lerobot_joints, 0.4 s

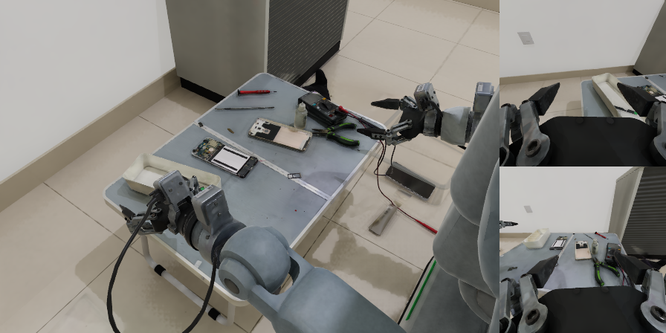R joints -128 77 34 134 9 8 -1, 299 -206 128, 96 13 -26, 14 -99 0, 101. L joints 78 -78 -33 -116 -9 25 5, 538 225 124, 95 -12 -28, -13 -99 -2, 101. Camera 93 498 703, 41 -55 -73, -81 -59 0
{"right_j1.pos": -127.9, "right_j2.pos": 76.7, "right_j3.pos": 33.6, "right_j4.pos": 134.3, "right_j5.pos": 8.8, "right_j6.pos": 7.6, "right_j7.pos": -0.8, "right_grip.pos": 100, "left_j1.pos": 78.5, "left_j2.pos": -77.7, "left_j3.pos": -32.7, "left_j4.pos": -115.7, "left_j5.pos": -9.3, "left_j6.pos": 24.9, "left_j7.pos": 5.2, "left_grip.pos": 100}

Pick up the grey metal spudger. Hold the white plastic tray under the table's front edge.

{"right_j1.pos": -118.3, "right_j2.pos": 70.8, "right_j3.pos": 35.7, "right_j4.pos": 136.9, "right_j5.pos": 13.7, "right_j6.pos": -10.1, "right_j7.pos": -1.3, "right_grip.pos": 50, "left_j1.pos": 76.6, "left_j2.pos": -79.4, "left_j3.pos": -28.0, "left_j4.pos": -116.4, "left_j5.pos": -9.3, "left_j6.pos": 29.9, "left_j7.pos": -2.1, "left_grip.pos": 50}
